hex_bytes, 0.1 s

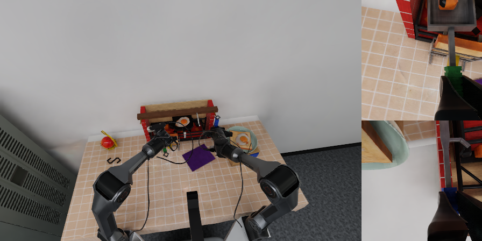R 164 741 573, 5 51 86, -100 -2 6, 18. L -121 773 505, -13 87 47, 95 -2 30, 18. Camera 939, -2 76 65, 100 3 0

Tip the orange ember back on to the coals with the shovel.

7EC7F37F08027FD80FFFF800800800800800800FFF
